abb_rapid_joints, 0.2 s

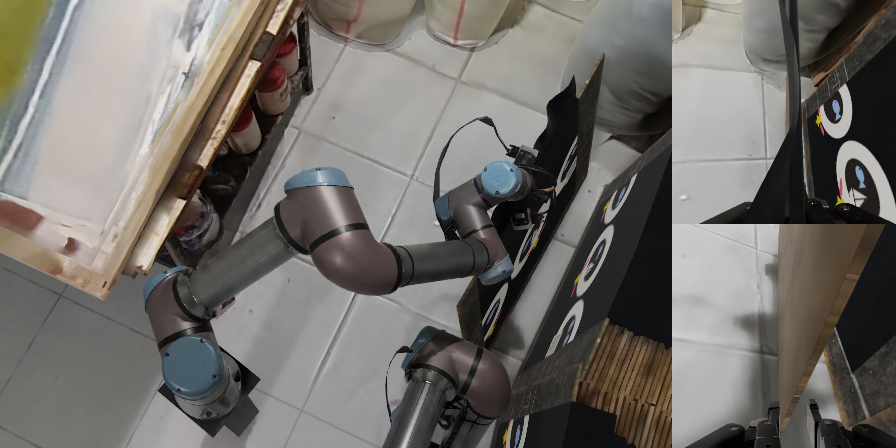R joints 103 19 96 -251 -112 170, 462 -154 97, 73 -22 -65, 8 -92 39, 24. L joints 59 -38 76 -158 -84 141, 825 -6 536, 48 -17 -86, 11 -96 25, 6. Camera -40 -90 2234, 28 22 -93, 62 -79 0
T_ROB_R: MoveAbsJ [103.2,19.2,95.5,-250.5,-112.3,169.8], vmax, fine, tool0;
T_ROB_R: g_MoveTo 24.1;
T_ROB_L: MoveAbsJ [59.1,-38.0,75.6,-158.2,-83.9,141.5], vmax, fine, tool0;
T_ROB_L: g_MoveTo 6.2;

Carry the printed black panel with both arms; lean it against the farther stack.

T_ROB_R: MoveAbsJ [104.1,18.2,98.3,-251.9,-112.9,170.5], vmax, fine, tool0;
T_ROB_R: g_MoveTo 43.8;
T_ROB_L: MoveAbsJ [57.4,-37.5,73.3,-155.4,-81.4,140.5], vmax, fine, tool0;
T_ROB_L: g_MoveTo 21.2;
